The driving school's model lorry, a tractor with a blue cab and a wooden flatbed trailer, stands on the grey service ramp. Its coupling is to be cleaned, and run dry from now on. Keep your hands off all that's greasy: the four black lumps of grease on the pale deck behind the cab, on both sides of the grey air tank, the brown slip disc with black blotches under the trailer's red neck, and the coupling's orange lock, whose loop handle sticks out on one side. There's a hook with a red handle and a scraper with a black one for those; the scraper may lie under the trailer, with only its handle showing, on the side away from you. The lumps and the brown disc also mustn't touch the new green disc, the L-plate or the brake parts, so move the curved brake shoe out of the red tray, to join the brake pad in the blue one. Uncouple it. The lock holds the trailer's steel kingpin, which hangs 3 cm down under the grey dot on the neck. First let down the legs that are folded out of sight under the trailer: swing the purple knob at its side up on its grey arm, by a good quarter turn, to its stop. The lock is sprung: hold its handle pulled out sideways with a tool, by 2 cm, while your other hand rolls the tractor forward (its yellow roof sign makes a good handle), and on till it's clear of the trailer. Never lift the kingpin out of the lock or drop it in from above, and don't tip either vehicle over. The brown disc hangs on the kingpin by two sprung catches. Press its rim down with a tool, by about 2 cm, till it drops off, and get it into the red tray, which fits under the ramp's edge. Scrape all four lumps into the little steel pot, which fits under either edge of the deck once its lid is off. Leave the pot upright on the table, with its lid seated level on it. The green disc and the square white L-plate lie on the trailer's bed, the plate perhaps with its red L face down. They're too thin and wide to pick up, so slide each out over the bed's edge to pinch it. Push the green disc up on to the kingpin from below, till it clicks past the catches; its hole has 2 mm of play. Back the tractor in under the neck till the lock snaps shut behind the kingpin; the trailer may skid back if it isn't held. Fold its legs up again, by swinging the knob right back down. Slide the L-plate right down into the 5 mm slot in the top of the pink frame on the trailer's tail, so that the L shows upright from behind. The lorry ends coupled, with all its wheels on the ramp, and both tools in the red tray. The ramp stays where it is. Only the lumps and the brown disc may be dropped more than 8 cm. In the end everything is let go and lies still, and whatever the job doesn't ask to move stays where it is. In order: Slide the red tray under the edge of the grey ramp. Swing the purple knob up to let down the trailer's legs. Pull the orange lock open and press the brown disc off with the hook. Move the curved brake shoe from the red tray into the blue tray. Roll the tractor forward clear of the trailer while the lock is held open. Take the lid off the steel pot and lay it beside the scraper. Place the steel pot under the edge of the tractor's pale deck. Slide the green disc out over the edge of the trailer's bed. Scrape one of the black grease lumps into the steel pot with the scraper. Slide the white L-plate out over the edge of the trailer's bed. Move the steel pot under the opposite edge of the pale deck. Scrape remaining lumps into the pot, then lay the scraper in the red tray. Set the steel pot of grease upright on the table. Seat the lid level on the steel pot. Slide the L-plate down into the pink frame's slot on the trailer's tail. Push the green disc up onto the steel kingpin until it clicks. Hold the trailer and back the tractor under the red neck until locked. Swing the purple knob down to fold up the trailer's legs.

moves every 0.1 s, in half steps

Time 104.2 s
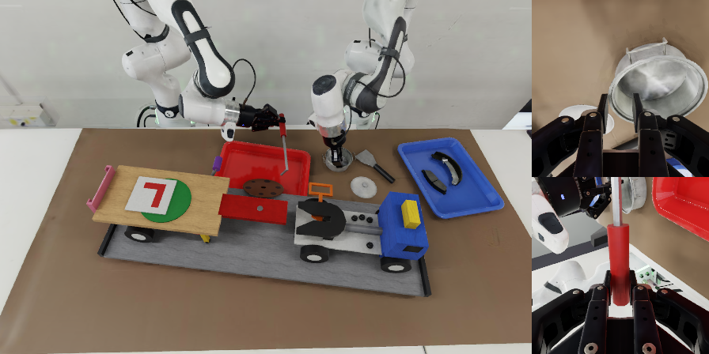C554 R518691447590537523460590514020e408586503 L572718422533594494517501598027e606587508

R441524456502480506490 L494520490
R445524464502484506490 L494516492
R451524471500488506490 L494514492
R457522471500492506490 L496512492
R465520471500494504490 L496512492
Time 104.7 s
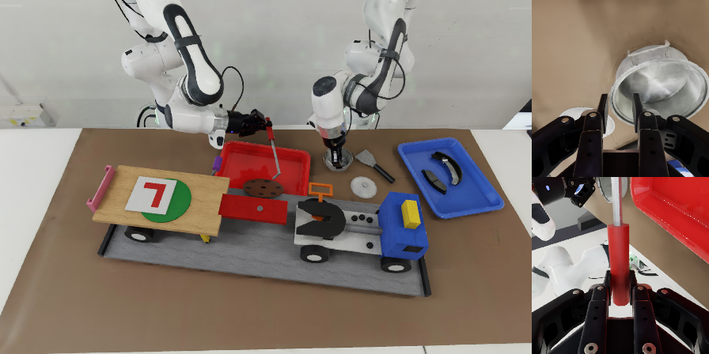C554 R507693445585541533454588509020e407586501 L572718422533594494517500598027e605588507

R471518473500496504490 L496512492
R477518473502496502490 L494512492
R479518473 L494512492
R481516471502498500490 L496510494
R481518471 L496508494
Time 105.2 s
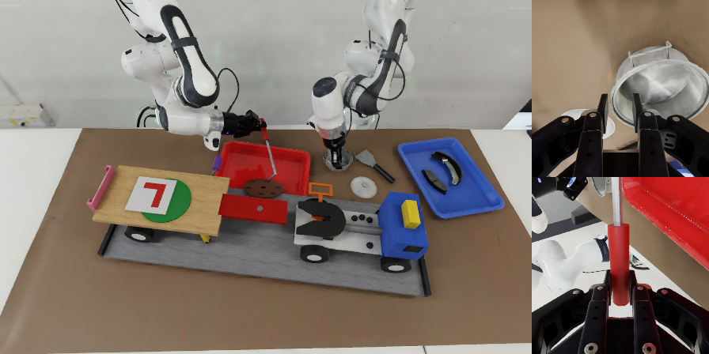C554 R503694445583543537452587507020e407586500 L572719422533594494517500598027e605588507

R481520471500500502490 L496506494
R485520474 L496506494
R491518474 L494506494
R495516474 L496506494
R495514476 L496504494500500500472
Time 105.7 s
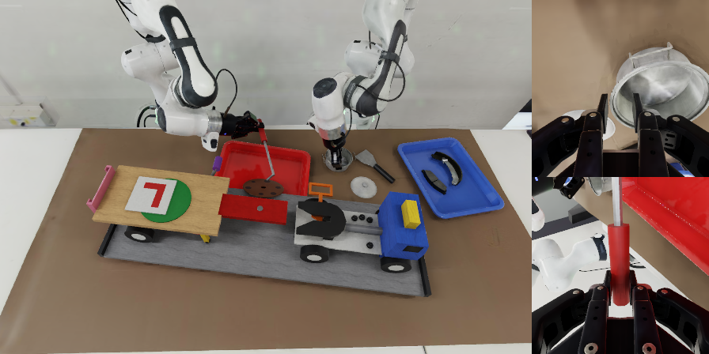C554 R501695445582544537451587506020e406586500 L572720422533594494517500598027e605588506

R495514474 L496502494500500500472
R495514474 L496502494500500500474
R497514474 L496500494500500500490
R497514474 L496500496
R497514474 L496500496
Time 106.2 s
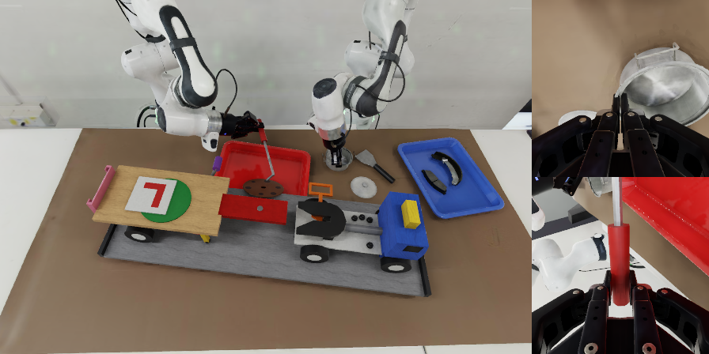C554 R501695445582544537451587506020e407586500 L572720422533594494518500598003e605588506

R497514474 L496500496
R497514474 L496500496
R497514476 L496500496
R501510480 L496500496
R504506488 L496500496
R506502492 L496500496
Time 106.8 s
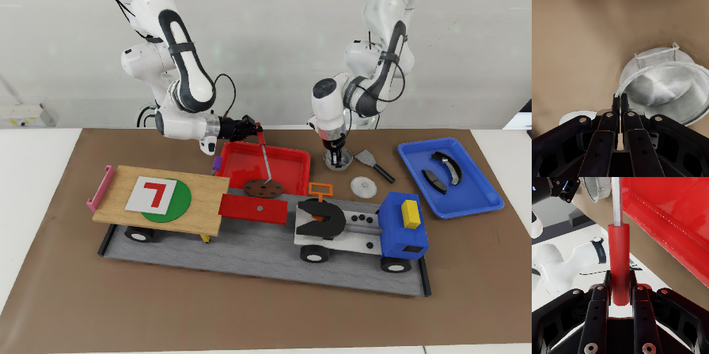C554 R500697442582544537450586509020e408587498 L572720421533594494518500598003e605588506

R506500494
R504498496
R504498496
R504498496
R504498496
R504498496
R504500496
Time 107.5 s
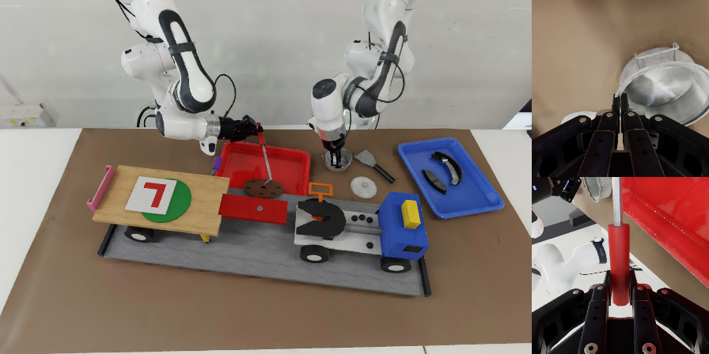C554 R500697442582543537451587508020e408587497 L572720421532594494518500598003e605588505

hold
hold
hold
hold
hold
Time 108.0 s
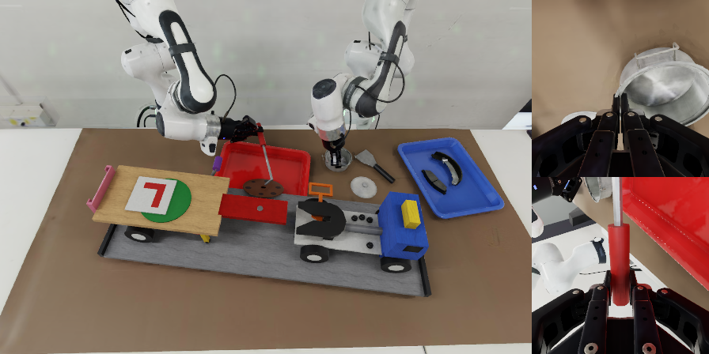C554 R500697442582543537451587507020e408587497 L572720421532594494518500598003e605588505

hold
hold
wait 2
R500504500 L500474502
R498512498 L500446500
R496516498 L490420492496504502497
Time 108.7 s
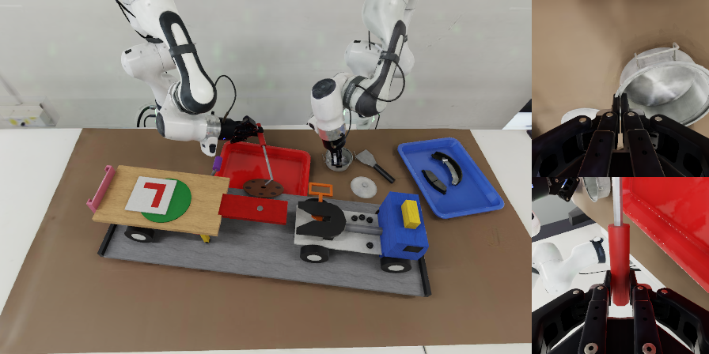C554 R500698442582543537451587507020e408587496 L572718420534594494517500599003e605588506

R492520498 L478398483494508504497
R492518498 L474396485492512508497
R492516498 L469400481490514510497
R492514498 L463406477490516510497
R492514500 L459410471488518510497
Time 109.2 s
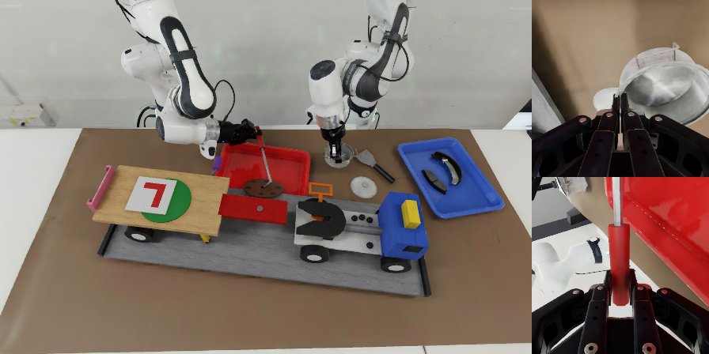C554 R499701442582544537451587507020e410587494 L567703413531594485522508597003e607587511

R492510500 L467428479492514508497
R492512500 L467430475492516508497
R490512502 L465428471490516506497
R490514502 L461420463488518508497
R492512502 L467430469488516506497
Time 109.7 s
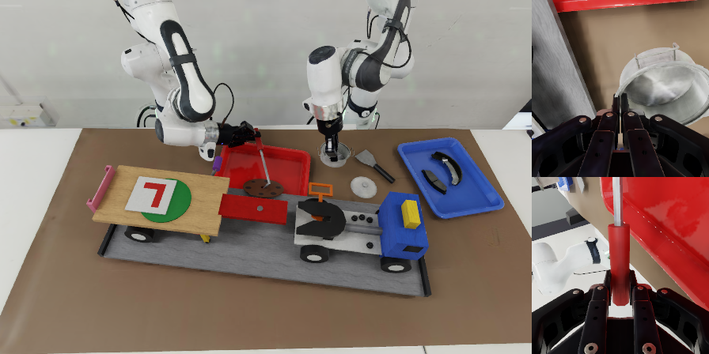C554 R498703441582544537451587506020e410587492 L560692406526594477527516595003e607587512

R490514504 L467428465488518504497
R490514504 L465428459486520504497
R488516504 L461422451484520504497
R490512504 L465434461486518502497
R492508504 L463436457486518502497
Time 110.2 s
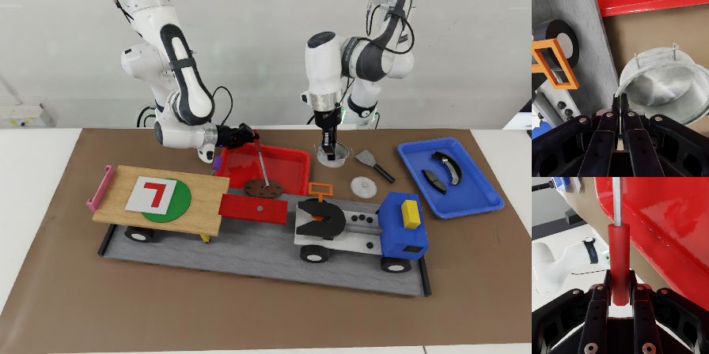C554 R497705441582544538451587506020e411588491 L554681398523592468532524592003e607587512

R494504504 L459436449486520502497
R496502504 L456432439486522502497
R496500504 L461446449490518502497
R498498504 L462448443490518502497
L460446435488520500497
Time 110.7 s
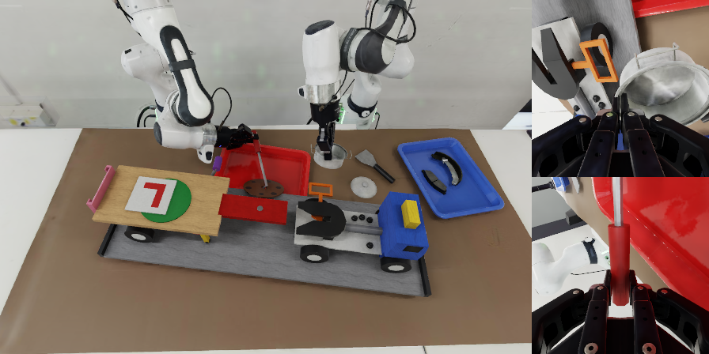C554 R496706442582544537451587507020e411588490 L548671389519589459538532587003e606587510

L456440427488522500497
L466448439490518500497
R496500508500498498490 L468448433490518500497
R492502516500494498490 L468446425490520498497
R487504522500490500490 L466440417488522498497
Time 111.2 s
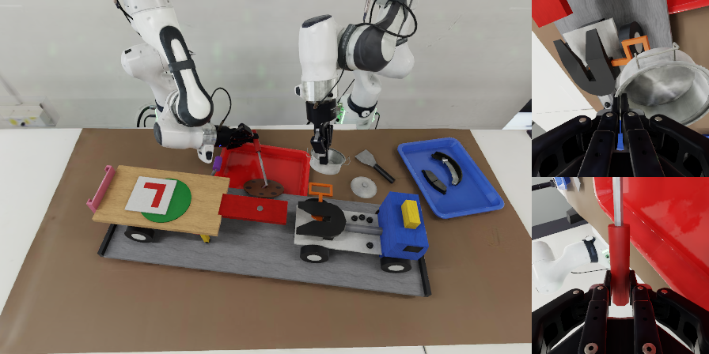C554 R496706443582542538452587507020e411588490 L543662378516586452545537581003e604588504

R485504520500492500490 L472448431490520498497
R483508522500490502490 L472452425492520498497
R479508523500488502490 L472450419492522496497
R477510527500486504490 L473446409490524496497
R479510521500486504490 L476454423492520496497
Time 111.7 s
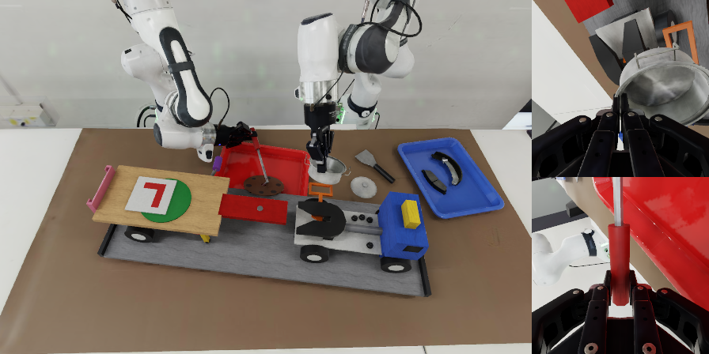C554 R495707446581542541452588505020e411588490 L539655365513584447552540575003e601589496

R481508523500488504490 L480460417494520496497
R481508525500488504490 L483462411494522494497
R481508529500486504490 L483458401494524492497
R481508527500488504490 L484464418496522494497
R483506528500488504490 L491472414498522492497
